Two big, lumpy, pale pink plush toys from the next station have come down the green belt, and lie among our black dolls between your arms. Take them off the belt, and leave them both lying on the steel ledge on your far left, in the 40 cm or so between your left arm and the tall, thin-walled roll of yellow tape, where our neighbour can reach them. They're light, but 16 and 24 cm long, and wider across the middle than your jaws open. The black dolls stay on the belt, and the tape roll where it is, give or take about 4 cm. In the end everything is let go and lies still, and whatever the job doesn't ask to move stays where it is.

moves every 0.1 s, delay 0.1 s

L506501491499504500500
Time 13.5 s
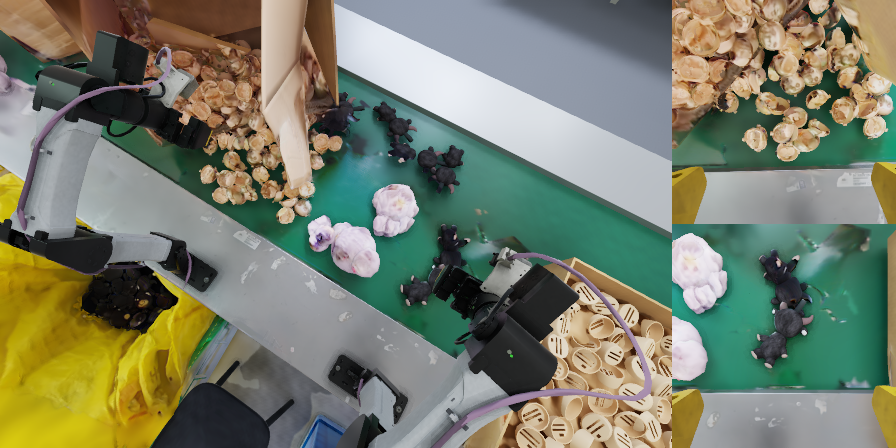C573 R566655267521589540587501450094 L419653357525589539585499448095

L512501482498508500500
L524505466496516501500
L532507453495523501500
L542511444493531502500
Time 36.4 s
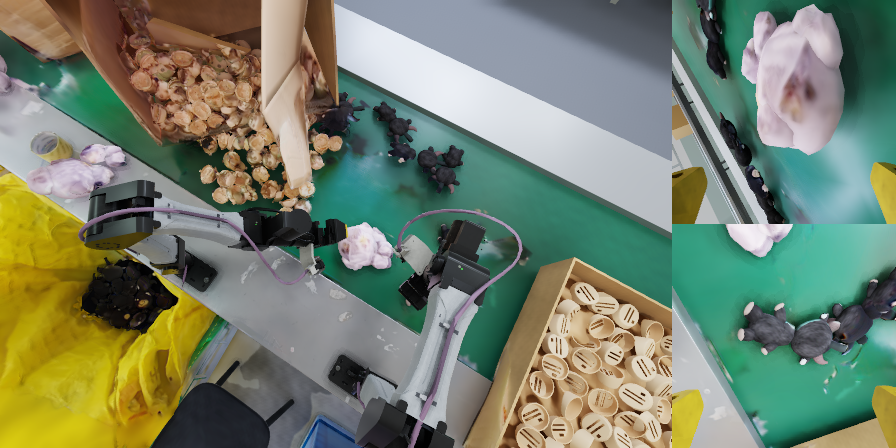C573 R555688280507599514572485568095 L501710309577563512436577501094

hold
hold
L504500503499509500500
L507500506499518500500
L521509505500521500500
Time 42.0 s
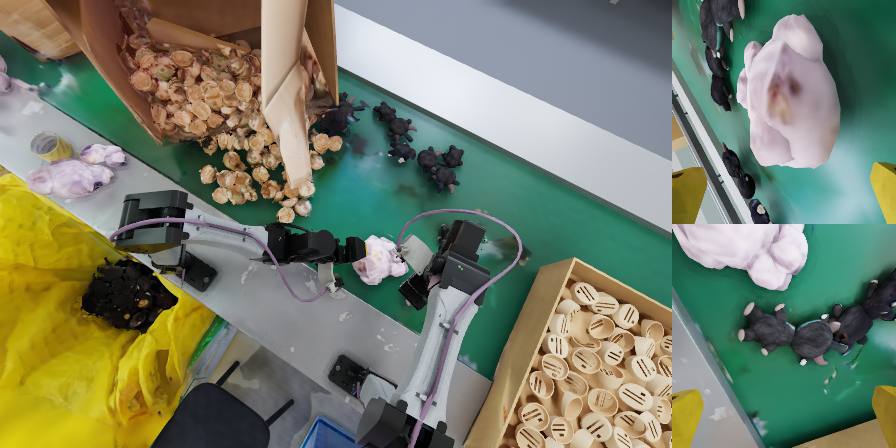C573 R554688280507599514572485568095 L513713298575565509435576500094

L501492503
L501493501
L501496500
hold
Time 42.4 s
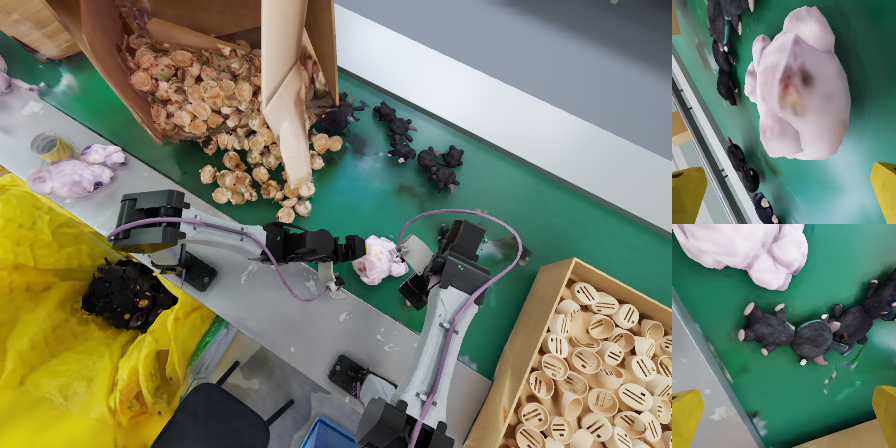C573 R554688280507599514572485568095 L513711299577563510437578499094

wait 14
L507509501500499501500
L514516502
L523523503
L530525503500498500500
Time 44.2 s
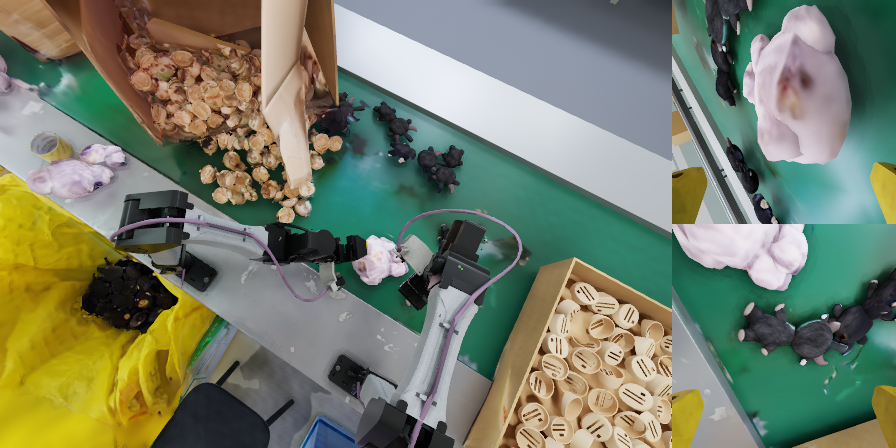C573 R554688280507599514572485568095 L515715299576564510435576499094

L531518504
L529512504499499497500
L524507504499499497500
L520505504
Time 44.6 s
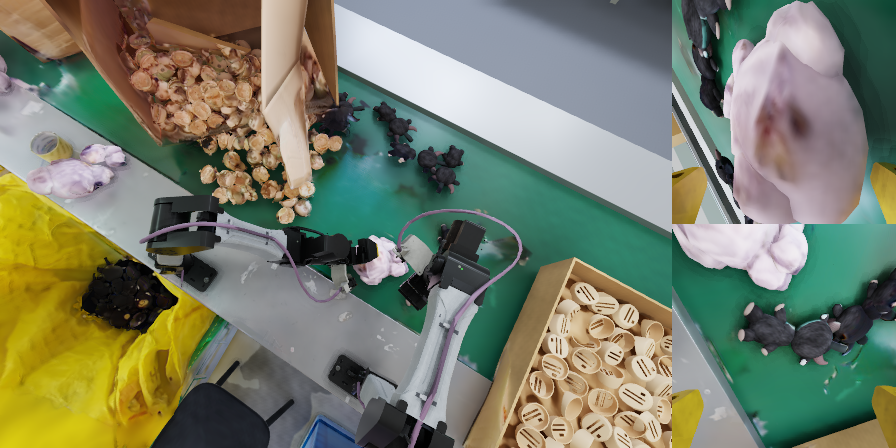C573 R554688280507599514572485568095 L522721299576564511435576499094

L515505505
L513505505
L509504505
L507504504
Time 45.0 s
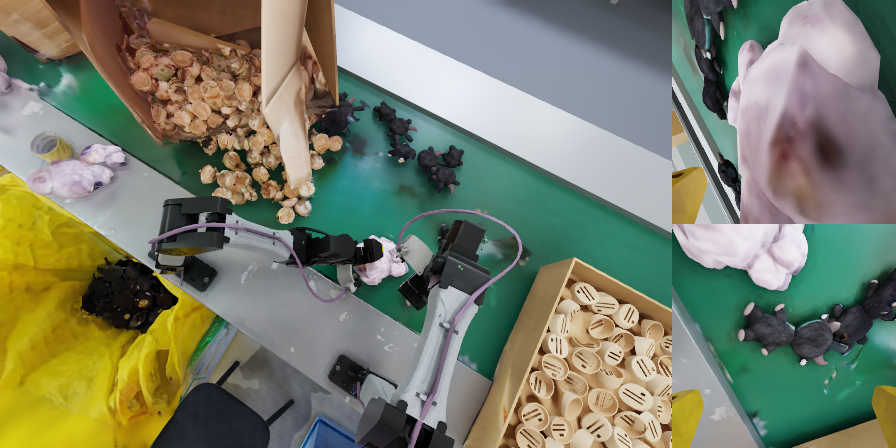C573 R554688280507599514572485568095 L525722300576564511436577499094

L506503503
L506503503
L506503504
L506503503
L505503503
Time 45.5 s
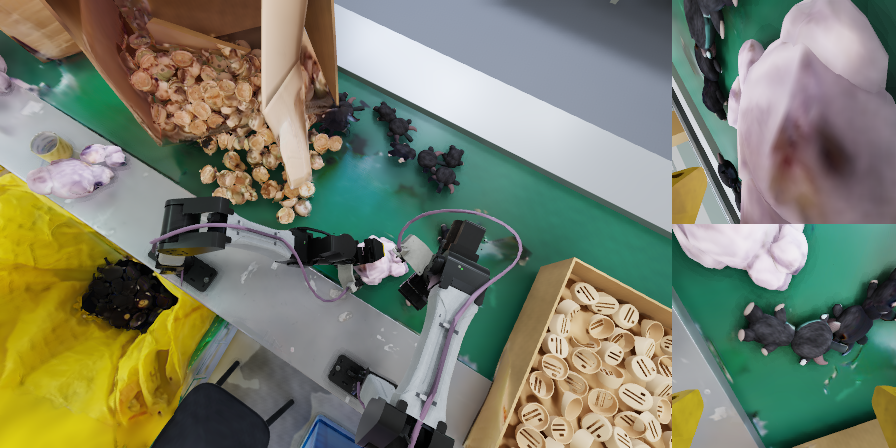C573 R554688280507599514572485568095 L526722300576564511436577499094

L503502502
hold
hold
hold
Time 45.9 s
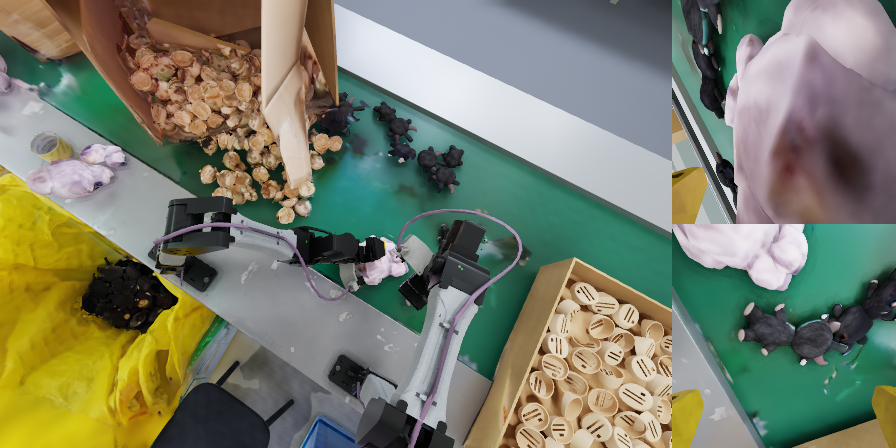C573 R554688280507599514572485568095 L526722301576563511436577498094

hold
hold
L500500499500500500460
L500500499500500500460
L500500499500500500460
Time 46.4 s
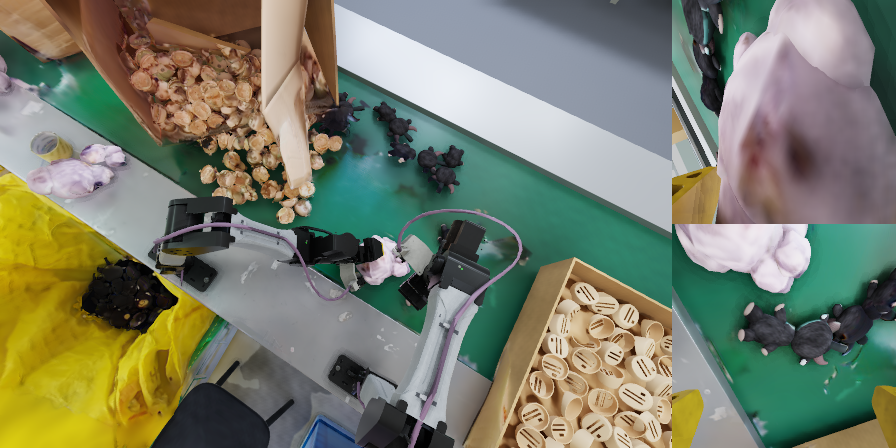C573 R554688280507599514572485568095 L526723301576564511436577498071

L500499499500500500460
L500499499500500500460
L500499499500500500460
L499491499
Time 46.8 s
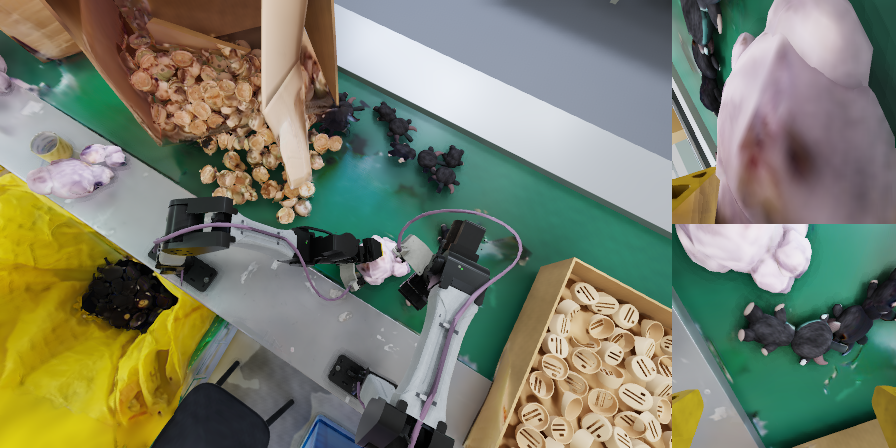C573 R554688280507599514572485568095 L526723301576564511436577498070

L498483499
L493472499
L487461499
L483458499
L481463498
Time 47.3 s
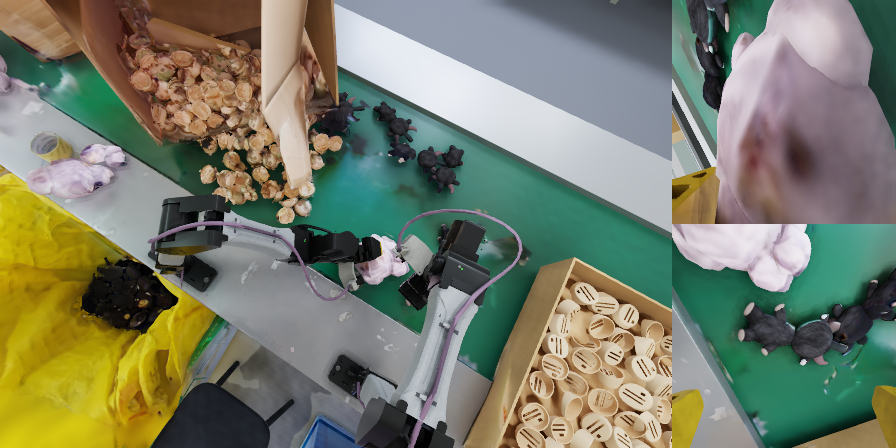C573 R554688280507599514572485568095 L525715301577563511437577498070

L483481498
L485496498
L489501499
L490500499
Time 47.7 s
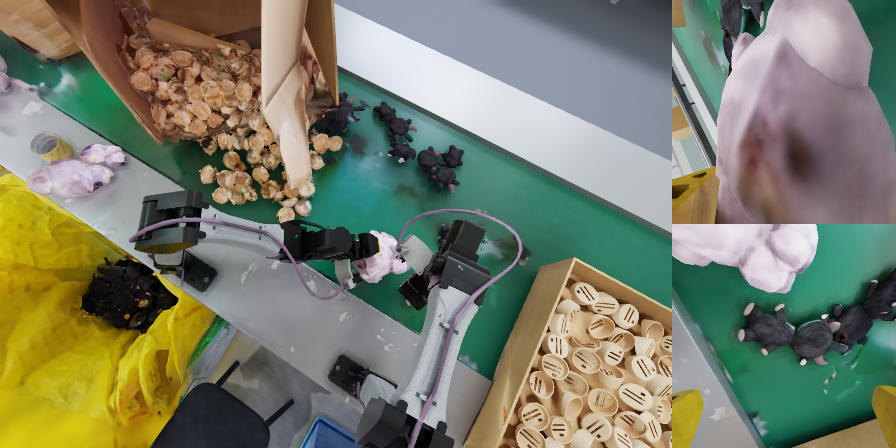C573 R554688280507599514572485568095 L523711301577563511437578498070

L492497499
L493497498
L494496499
L497494499
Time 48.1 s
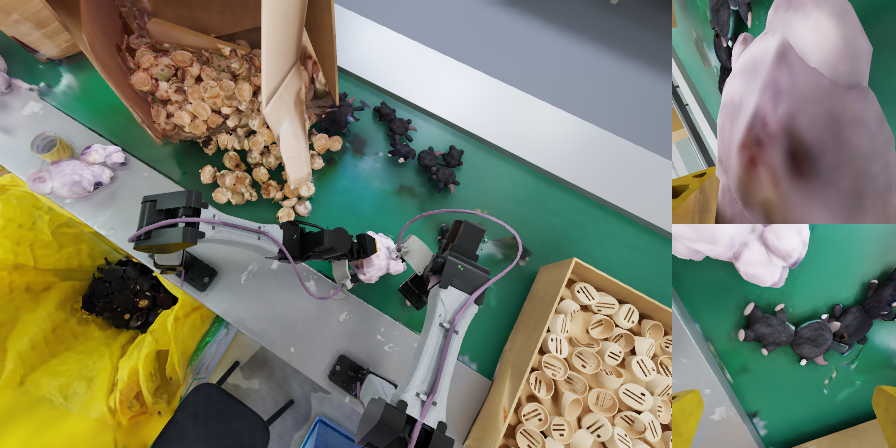C573 R554688280507599514572485568095 L521712301576564511435576498070

L499494500
L500497500
hold
L500502501
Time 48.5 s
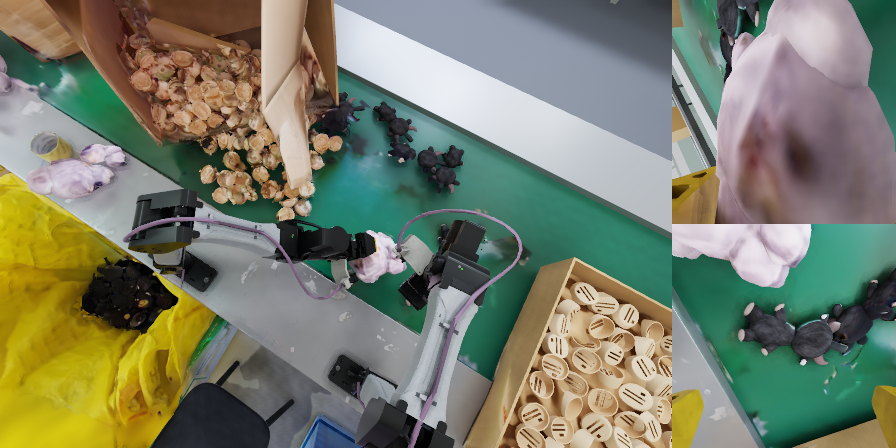C573 R554688280507599514572485568095 L521710301576563511436577498070

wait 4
L492497502498498502490
L483492503495495504490
L466483506491489507490
L454473509487484509490
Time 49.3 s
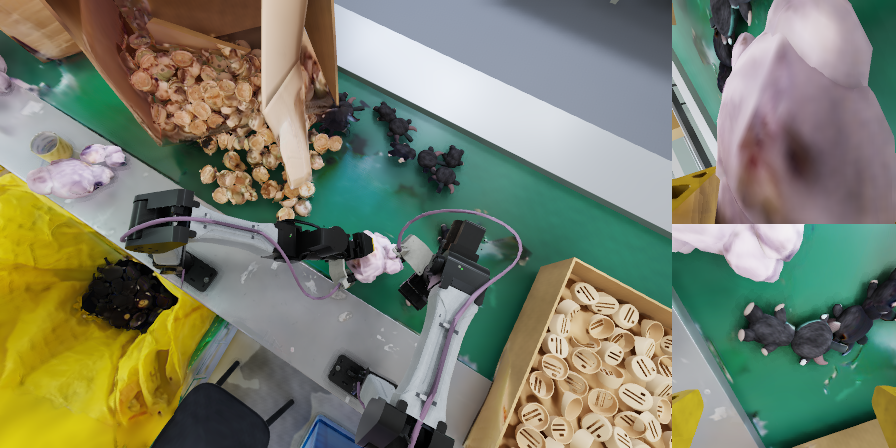C573 R554688280507599514572485568095 L516709301574567511434575493070

L439471515485479511490
L428476520484474514490
L417487524484471517490
L413495524485469519490
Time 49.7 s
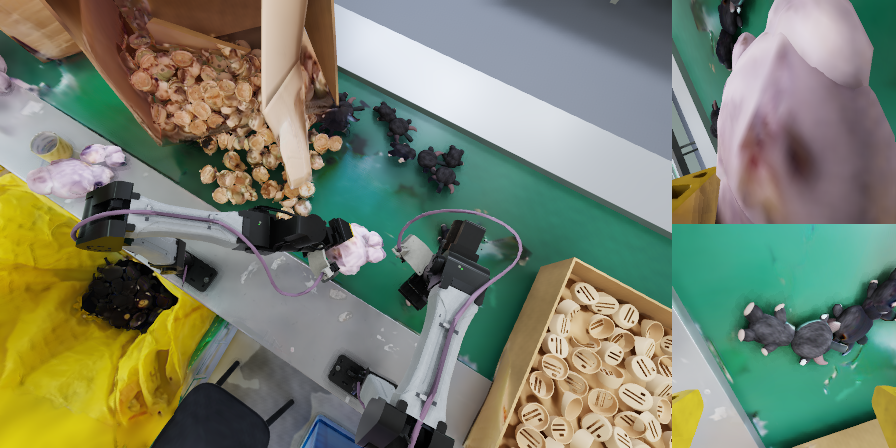C573 R554688280507599514572485568095 L499695305567572516434568468070

L410500524486468519490
L409501525487467518490
L409502526489466517490
L409503526491465517490
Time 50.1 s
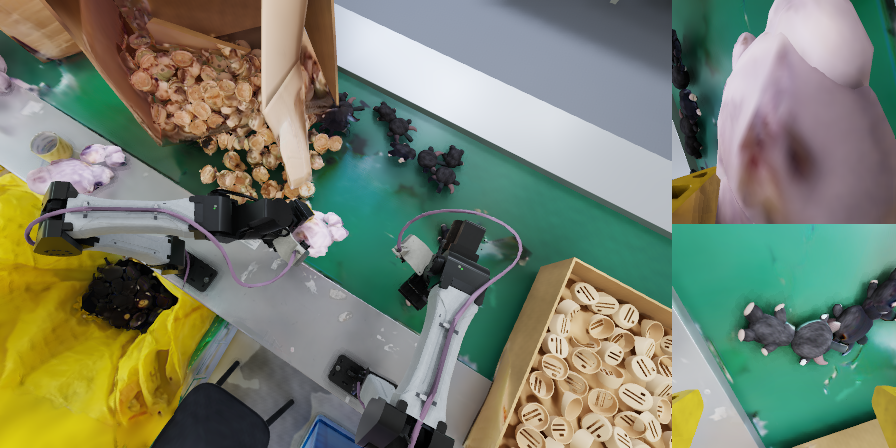C573 R554688280507599514572485568095 L473690313552582525442555440070

L410504526493463516490
L410505526495462516490
L411504527497461515490
L412503527499460515490
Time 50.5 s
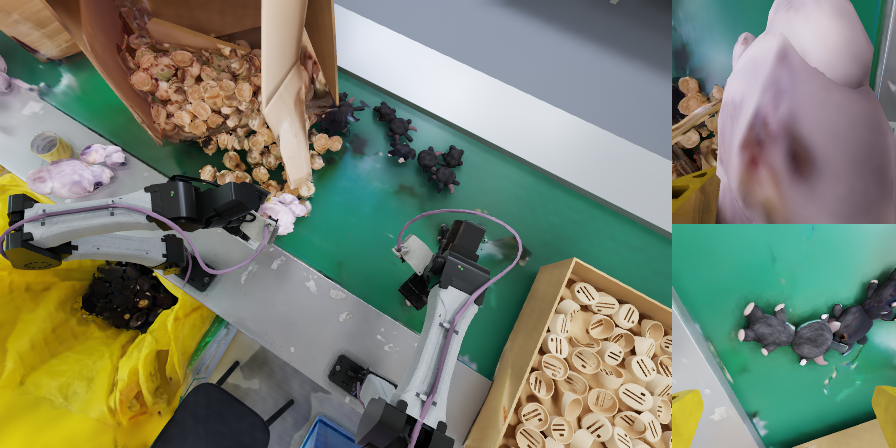C573 R554688280507599514572485568095 L448688322532588536464546419070

L415502526501458514490
L417502525502457514490
L419503521503456514490
L421504518504456515490
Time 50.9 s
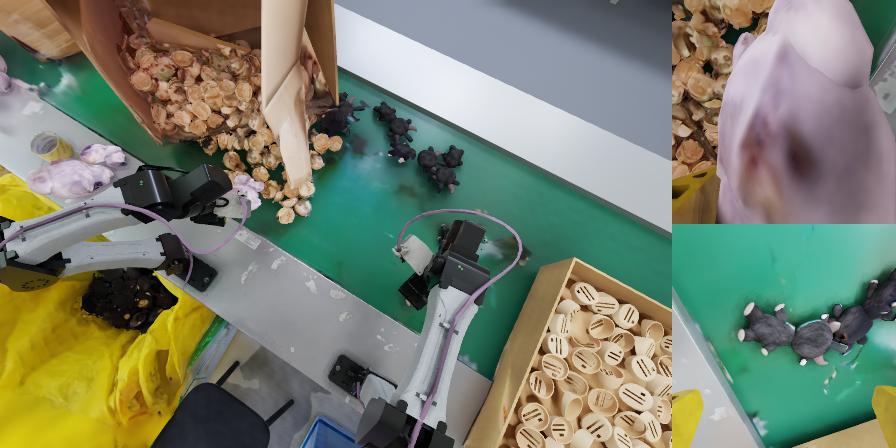C573 R554688280507599514572485568095 L425688331507589546499546411070

L425505513504456515490
L429504510504455515490
L433505508505455514490
L436506506505454515490
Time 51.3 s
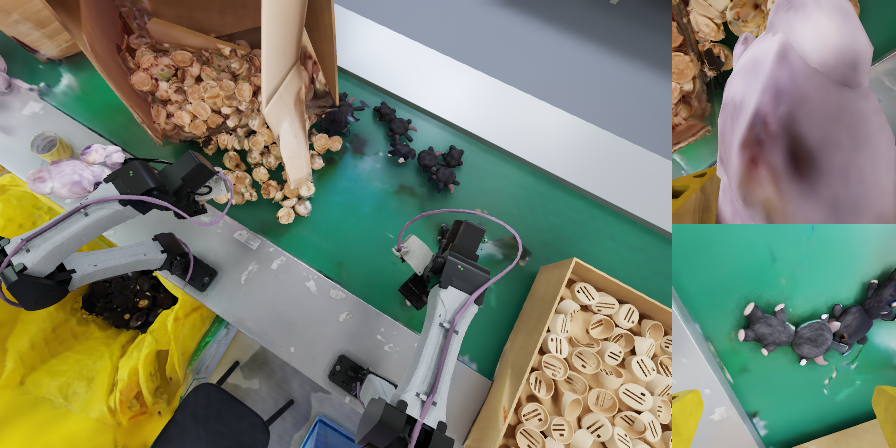C573 R554688280507599514572485568095 L404689336477586545535551421070

L439509504505454516490
L442510504506455516490
L443513502507455517490
L444514501508456517490
